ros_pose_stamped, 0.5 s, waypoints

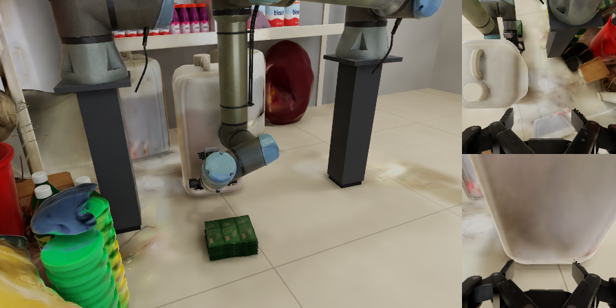R 29 106 63, 79 -9 -61, -11 -99 0, 88. L 288 243 562, -16 2 -99, 10 99 0, 88. Camera -839 280 576, 88 -25 -42, -29 -96 -3
right_pose: {position: {x: 0.0289, y: 0.1058, z: 0.0634}, orientation: {x: 0.895, y: -0.051, z: 0.443, w: 0.023}}
right_gripper: {position: 0.0876}
left_pose: {position: {x: 0.2879, y: 0.2429, z: 0.5624}, orientation: {x: -0.052, y: -0.995, z: -0.004, w: 0.083}}
left_gripper: {position: 0.0876}

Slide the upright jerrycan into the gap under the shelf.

right_pose: {position: {x: 0.0459, y: 0.0874, z: 0.0285}, orientation: {x: 0.882, y: -0.049, z: 0.468, w: 0.026}}
left_pose: {position: {x: 0.2878, y: 0.2429, z: 0.5621}, orientation: {x: -0.052, y: -0.995, z: -0.004, w: 0.083}}
